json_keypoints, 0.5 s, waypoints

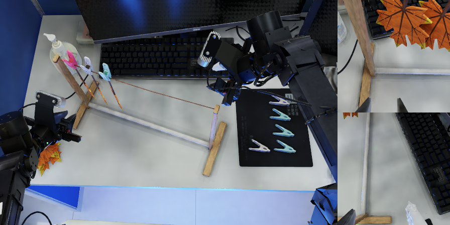R 389 -64 270, 19 61 -77, 95 -32 -2, 49. L 331 315 156, 75 -28 -59, -31 -95 6, 24. Camera 7 -19 987, 38 8 -92, 5 -100 -6
{"right": {"points": [367.0, -138.0, 362.4, 356.7, -53.3, 271.2, 422.2, -75.3, 269.5]}, "left": {"points": [241.2, 349.2, 227.5, 324.6, 294.3, 157.5, 338.2, 336.0, 154.8]}}

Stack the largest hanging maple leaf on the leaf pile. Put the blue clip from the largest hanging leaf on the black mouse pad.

{"right": {"points": [338.2, 12.7, 374.2, 338.5, 128.4, 326.8, 405.2, 106.5, 326.0]}, "left": {"points": [246.9, 311.3, 239.5, 326.6, 219.3, 230.8, 354.2, 254.1, 229.6]}}
